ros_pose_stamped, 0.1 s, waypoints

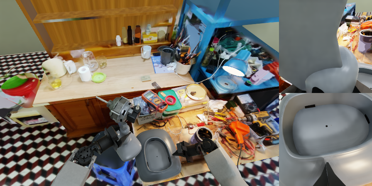R 388 -151 72, 0 71 -70, 100 1 0, 0. L 446 122 288, 62 -76 -17, -78 -60 -16, 48. Base. Camera 160 58 929, 63 0 -78, 0 -100 0
right_pose: {position: {x: 0.3880, y: -0.1506, z: 0.0720}, orientation: {x: -0.648, y: -0.656, z: -0.274, w: 0.274}}
right_gripper: {position: 0.0000}
left_pose: {position: {x: 0.4463, y: 0.1221, z: 0.2882}, orientation: {x: 0.663, y: -0.383, z: 0.601, w: 0.228}}
left_gripper: {position: 0.0478}
base: {forward: 0.0000, left: 0.0000, turn_left: 0.000}

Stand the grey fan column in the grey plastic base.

right_pose: {position: {x: 0.3870, y: -0.1505, z: 0.0693}, orientation: {x: -0.648, y: -0.656, z: -0.274, w: 0.274}}
left_pose: {position: {x: 0.4273, y: 0.0791, z: 0.2909}, orientation: {x: 0.629, y: -0.426, z: 0.591, w: 0.272}}
left_gripper: {position: 0.0054}
base: {forward: 0.0000, left: 0.0000, turn_left: 0.001}
